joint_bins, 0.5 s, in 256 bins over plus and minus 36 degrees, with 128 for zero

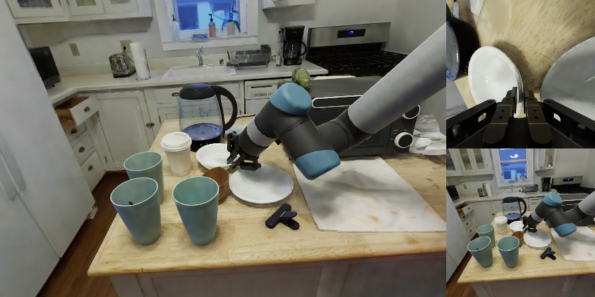R joints -186 -49 102 -182 -83 81, 758 87 40, 63 6 -78, -77 -7 -63, 9. Camera 302 466 409, 70 -53 -48, -63 -77 -6

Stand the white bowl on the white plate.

128 102 145 137 128 128 0
